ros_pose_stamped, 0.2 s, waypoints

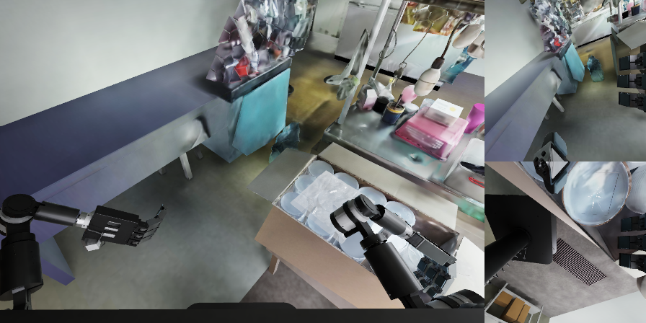R 312 -486 106, -35 54 -76, 72 68 15, 114, tips -110 -42 144, -164 -176 129, -135 -194 130, -108 -213 122. L 476 409 147, 90 29 -34, 30 -95 -2, 114, tips -111 41 144, -161 175 129, -136 196 130, -109 215 121. Base. Camera 39 0 878, 69 0 -72, 0 -100 0
right_pose: {position: {x: 0.3125, y: -0.4856, z: 0.1061}, orientation: {x: -0.347, y: -0.873, z: -0.198, w: 0.280}}
right_gripper: {position: 0.1140}
right_thumb: {thumb_x: -0.1104, thumb_y: -0.0415, thumb_z: 0.1440}
right_index: {index_x: -0.1639, index_y: -0.1761, index_z: 0.1292}
right_middle: {middle_x: -0.1352, middle_y: -0.1942, middle_z: 0.1297}
right_ring: {ring_x: -0.1084, ring_y: -0.2127, ring_z: 0.1216}
left_pose: {position: {x: 0.4760, y: 0.4088, z: 0.1468}, orientation: {x: -0.808, y: -0.121, z: -0.568, w: 0.096}}
left_gripper: {position: 0.1140}
left_thumb: {thumb_x: -0.1115, thumb_y: 0.0414, thumb_z: 0.1441}
left_index: {index_x: -0.1613, index_y: 0.1748, index_z: 0.1294}
left_middle: {middle_x: -0.1356, middle_y: 0.1963, middle_z: 0.1296}
left_ring: {ring_x: -0.1092, ring_y: 0.2155, ring_z: 0.1213}
base: {forward: 0.0000, left: 0.0000, turn_left: 0.000}

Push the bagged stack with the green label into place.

right_pose: {position: {x: 0.3113, y: -0.4849, z: 0.1187}, orientation: {x: -0.338, y: -0.878, z: -0.189, w: 0.280}}
right_gripper: {position: 0.1137}
right_thumb: {thumb_x: -0.1100, thumb_y: -0.0418, thumb_z: 0.1439}
right_index: {index_x: -0.1636, index_y: -0.1758, index_z: 0.1295}
right_middle: {middle_x: -0.1349, middle_y: -0.1939, middle_z: 0.1299}
right_ring: {ring_x: -0.1081, ring_y: -0.2124, ring_z: 0.1217}
left_pose: {position: {x: 0.4760, y: 0.4088, z: 0.1469}, orientation: {x: -0.808, y: -0.121, z: -0.569, w: 0.095}}
left_middle: {middle_x: -0.1353, middle_y: 0.1959, middle_z: 0.1298}
left_ring: {ring_x: -0.1087, ring_y: 0.2149, ring_z: 0.1217}
